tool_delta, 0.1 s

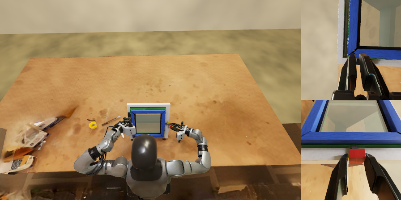R 146 871 358, -86 26 43, -1 -87 50, 22. L -121 762 358, 47 43 77, 3 87 -50, 7. Camera 1034, 0 84 55, 100 0 0

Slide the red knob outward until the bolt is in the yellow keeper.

R494504494499498500478 L491510491496501502499
